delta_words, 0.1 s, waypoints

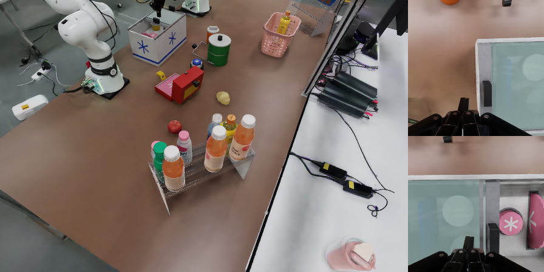R -234 662 1367, -2 100 -1, -47 -2 -88, 0. L -152 629 1519, 1 100 -1, -46 0 -89, 1. Camera 877, 4 81 59, 100 -5 0

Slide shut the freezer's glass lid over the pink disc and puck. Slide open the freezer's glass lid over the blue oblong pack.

R left 4 down 10 near 17 ccw 1 tipright 1 L down 37 near 3 tipaway 1 close 1
